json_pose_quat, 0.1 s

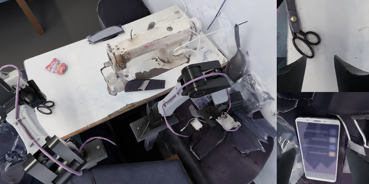R -62 -508 -62, -11 -27 -96, -15 96 -25, 86. L 280 248 150, 71 -8 -70, 3 -99 14, 47. Camera -203 -9 857, 40 -19 -90, -44 -90 -1
{"right": {"position": [-0.062, -0.508, -0.062], "rotation": [0.064, 0.066, -0.987, 0.130], "gripper": 0.086}, "left": {"position": [0.280, 0.248, 0.150], "rotation": [0.059, 0.922, 0.039, 0.381], "gripper": 0.047}}

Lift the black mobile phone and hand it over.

{"right": {"position": [-0.060, -0.510, -0.072], "rotation": [0.061, 0.078, -0.987, 0.123], "gripper": 0.087}, "left": {"rotation": [0.060, 0.922, 0.039, 0.381]}}
